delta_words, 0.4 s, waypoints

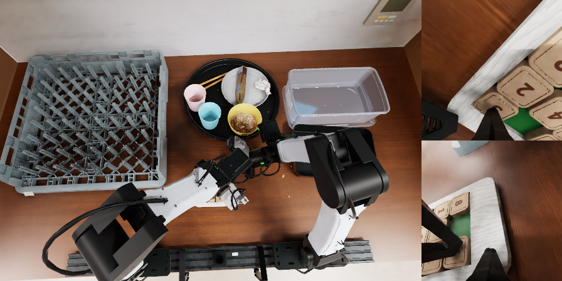R 46 772 207, -87 48 -14, 10 45 89, 0. L 21 767 168, 5 97 25, -75 20 -63, 0. Camera 794, -1 93 37, 100 1 0

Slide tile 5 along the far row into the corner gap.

R right 6 down 13 away 1 cw 1 tipright 5 L right 5 up 10 near 4 tipnear 2 ccw 1 tipright 5
